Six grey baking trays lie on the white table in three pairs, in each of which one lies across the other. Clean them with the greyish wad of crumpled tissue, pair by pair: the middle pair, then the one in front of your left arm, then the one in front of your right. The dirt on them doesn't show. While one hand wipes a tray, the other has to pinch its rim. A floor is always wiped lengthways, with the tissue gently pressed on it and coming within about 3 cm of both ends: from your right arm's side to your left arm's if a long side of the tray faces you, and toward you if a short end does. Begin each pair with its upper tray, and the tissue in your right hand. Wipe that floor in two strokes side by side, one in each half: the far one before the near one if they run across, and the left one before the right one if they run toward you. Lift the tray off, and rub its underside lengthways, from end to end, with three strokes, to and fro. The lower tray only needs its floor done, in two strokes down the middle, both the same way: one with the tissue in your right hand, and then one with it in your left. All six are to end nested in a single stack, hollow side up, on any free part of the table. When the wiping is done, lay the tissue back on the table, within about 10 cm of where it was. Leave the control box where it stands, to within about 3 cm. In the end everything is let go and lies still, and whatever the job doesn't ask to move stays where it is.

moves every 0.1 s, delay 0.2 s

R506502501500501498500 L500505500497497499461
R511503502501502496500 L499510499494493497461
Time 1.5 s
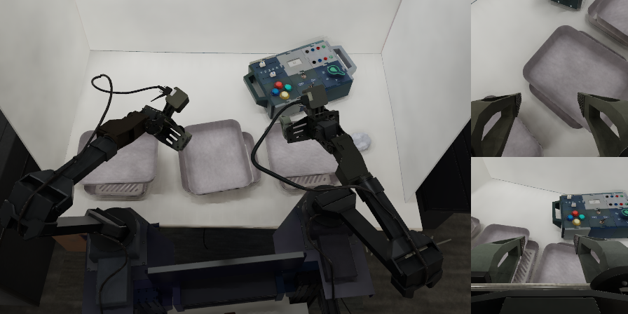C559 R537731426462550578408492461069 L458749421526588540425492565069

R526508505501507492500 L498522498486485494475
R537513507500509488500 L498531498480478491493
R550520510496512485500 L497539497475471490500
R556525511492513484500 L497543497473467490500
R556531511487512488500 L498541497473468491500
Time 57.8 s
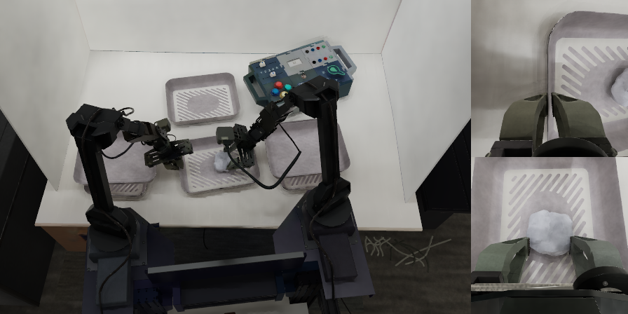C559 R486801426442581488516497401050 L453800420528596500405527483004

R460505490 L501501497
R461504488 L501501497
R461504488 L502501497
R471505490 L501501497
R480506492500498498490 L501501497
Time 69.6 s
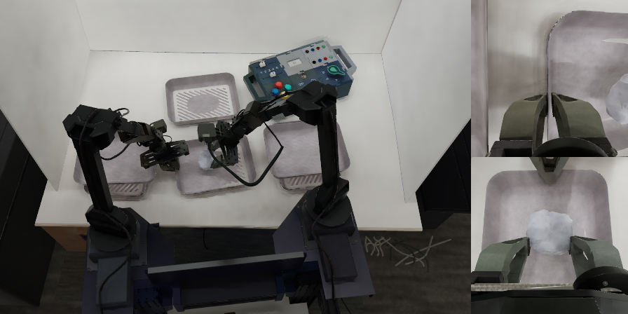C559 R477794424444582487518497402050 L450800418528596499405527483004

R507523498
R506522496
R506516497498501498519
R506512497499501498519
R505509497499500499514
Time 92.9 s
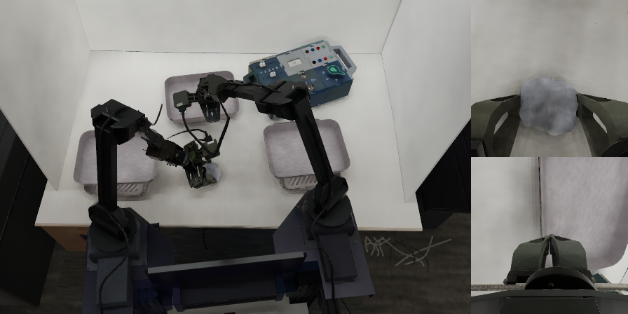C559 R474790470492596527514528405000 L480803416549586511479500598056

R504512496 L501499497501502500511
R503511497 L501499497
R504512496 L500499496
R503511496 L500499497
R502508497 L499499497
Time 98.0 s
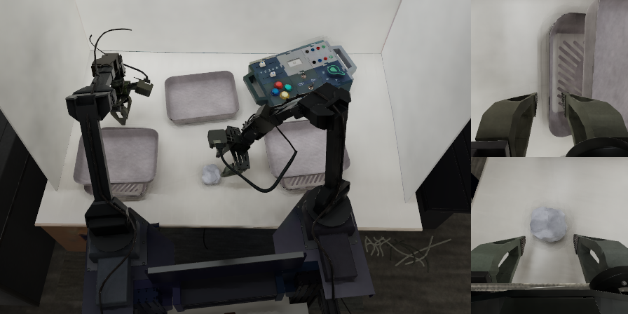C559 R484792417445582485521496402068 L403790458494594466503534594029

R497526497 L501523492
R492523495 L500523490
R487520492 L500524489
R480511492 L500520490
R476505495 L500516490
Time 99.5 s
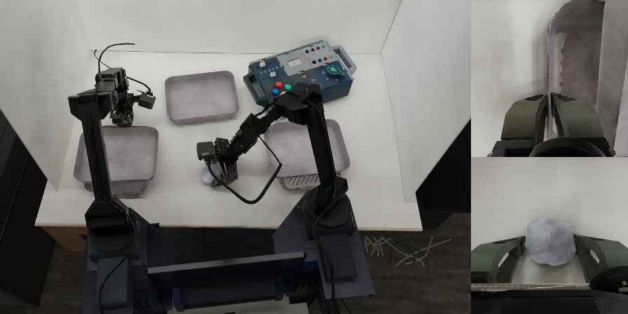C559 R475804414446583485521496402068 L403802455494594466504534594002

R499499501501500501474 L499502498
R500499500500499500476 L500502498
R501500500500500500476 L499502498
R500499500500500500476 L500503497
L500502498
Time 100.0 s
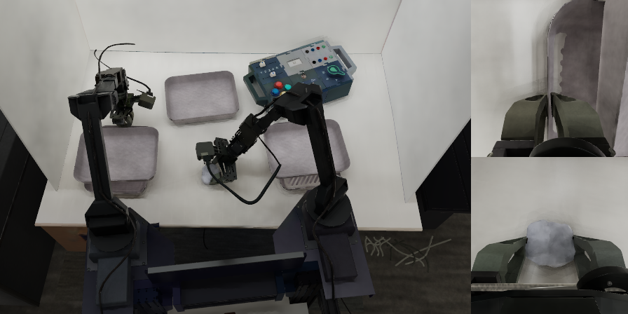C559 R474803414445582486521497402054 L403802455494594466504534594002

L499502498
L499502498
L499502498
L499502498
L500502498
L500502497
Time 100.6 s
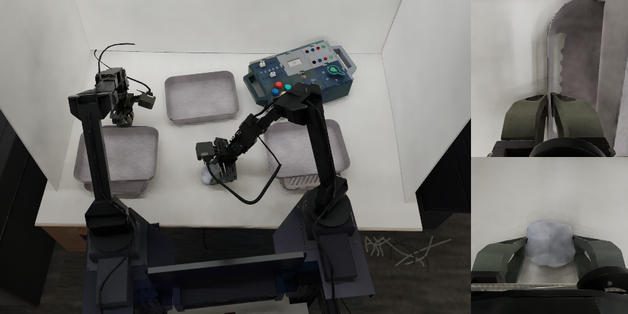C559 R474803414445582485521497402054 L403802455494594466504534594002

L500502498
L499502498
L500502498
L500502497
L499502498
R501493501499500501490 L506502498499499500498
R503486502498500502490 L513501499
R507468505498500503490 L523501499499497500498
R512453509497501503490 L533501499499497500498
R514445509 L542501500500498499499
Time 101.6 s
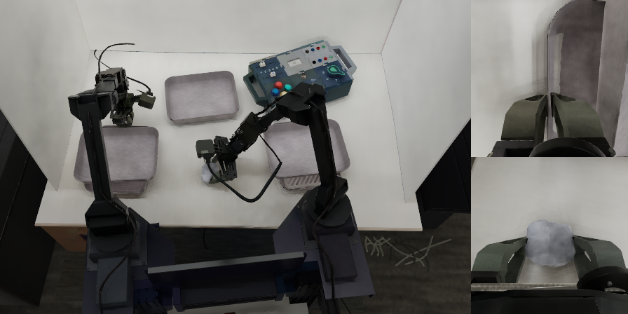C559 R474799414444581485521496402054 L404802455495594466502534594002

R500500500500500500490 L500500500500500500499
R500500500500500500490 L500500500500500500499
R501502497 L492500499
R502496498 L493500499
L494500499
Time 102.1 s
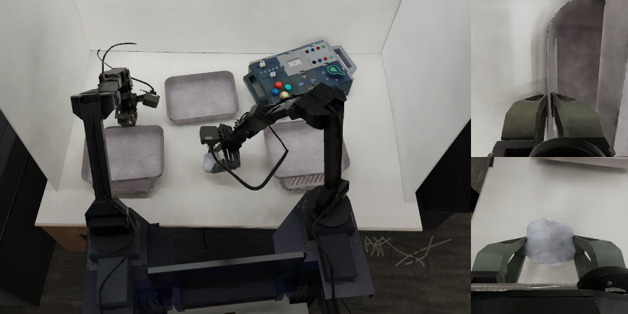C559 R477789417442580484518494402054 L407802455495594466498534594002

R501501499 L494500499
L494500499
R501494500 L494495499
R500488500 L494491499
R499472504 L498488499
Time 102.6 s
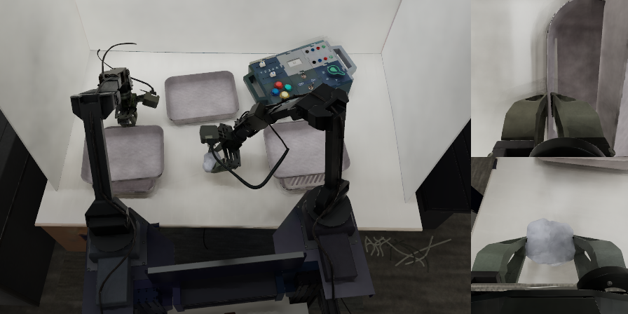C559 R477787417442580484518493402054 L407802455495594466499534594002

R498461507501498500490 L504485500
R497462515503496500490 L518485503501499500499
R497470522504494500490 L530486504
R497481522504496499490 L539487504503499500499
R498488517503497499490 L543487504503499500499
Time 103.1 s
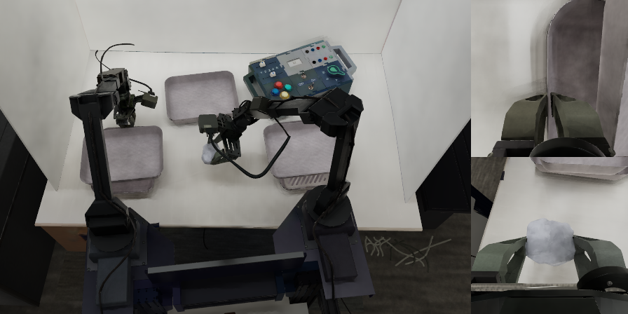C559 R477776419443580483520493402054 L407802454496593464497536593002

R497494510502498500490 L542487506504498500499
R497496507 L541487506504498499499
R498499503 L542487505504499499499
R497499504 L541487505503499499499
R498500504 L537490505503499499499
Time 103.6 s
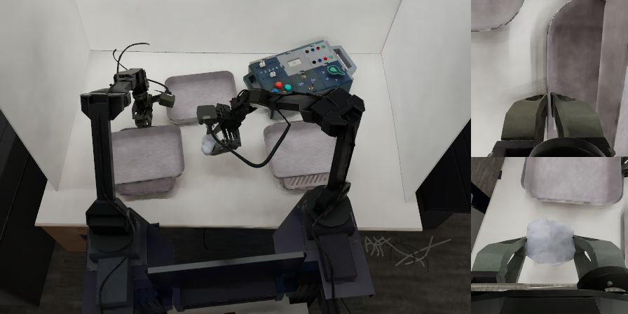C559 R477772423444581483524495403055 L422802455497594465493535593002

R497500503 L532494505503499499499
R498500503 L520497506503499499499
R499501501 L513500506
L510500504
L510499505
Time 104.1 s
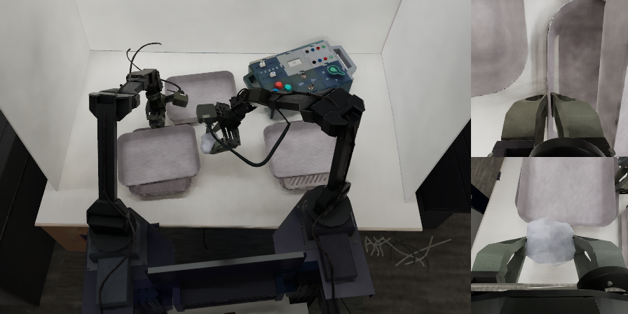C559 R476771424444581483524496403055 L432802455498594466491534594002

L510500504
L510499505
L510499505
L510500504
L511499504
L510499504
L510498505
L510499505
L510499504
L510499505
L510499504
L510499505
R494500503 L505499503502501499517
R488502505500499499490 L500500501502501499517
R472504511 L498499501502501499511
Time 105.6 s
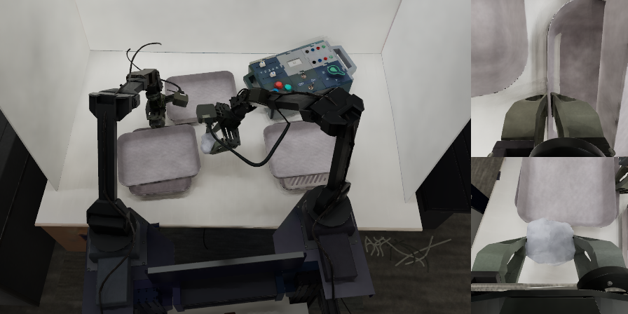C559 R476771424444581483524496403055 L432802455498594466491534594004

R458506513499498499490 L495497499
R449506515 L497496500
R447505516 L500495502
R454504514501498500490 L501488505
R461502511 L502481508
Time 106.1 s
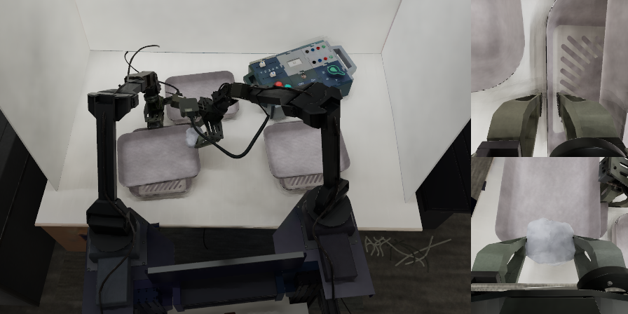C559 R462774432445581482524495403055 L430804454498594466492534594017

R473500507 L501467514
R481499503 L501455520504500500500
R489497501 L499448519504498500512
R494496498 L497445517504495500512
R496496498 L490450502505484500507
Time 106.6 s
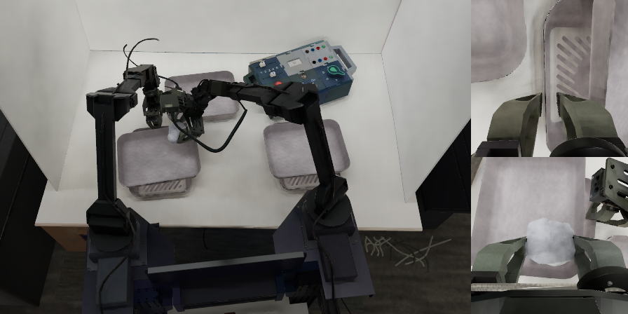C559 R449776437445582482525496403055 L430796456498594465492535593020

R496496497 L484456487506476499500
R496496497 L479464475506469499500
R497495497 L476471469505465499500
R497497497 L476477466505462499500
R498497499 L476481465504460498500
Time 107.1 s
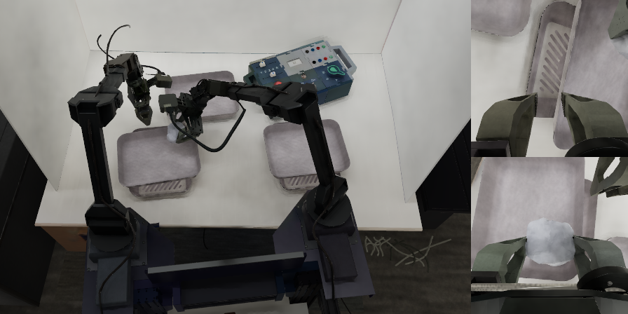C559 R448776437445582482526496403055 L423780451508595470463531588029

R499496500 L476487465503459498500
R500497501 L476491465503458499500
R500497500 L476496465501457499500
R499497501 L476501466500456498500
R499496501 L479505469499459498500
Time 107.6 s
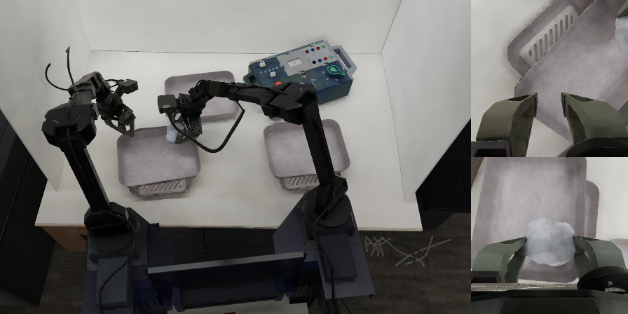C559 R448776436446582482526496404055 L412775434524596483418529550029

R499497501 L480507472499463498500
L485508478498470498500
L488507482498475498500
L493506489498483499500
L496504493499488499500
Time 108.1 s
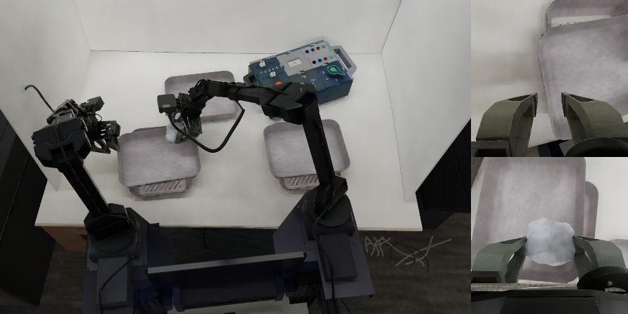C559 R448776436445582482526496403055 L403777421532595497405532497029

L498502497500494500500
hold
hold
hold
hold
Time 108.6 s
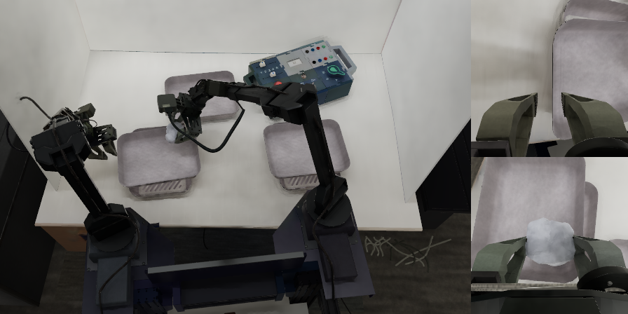C559 R448776436445582482526496403055 L401779418533594500407532485029

hold
R502507500 L504505501
R504514500501501501490 L508510501
R507526499 L511518500
R510537499 L513524499
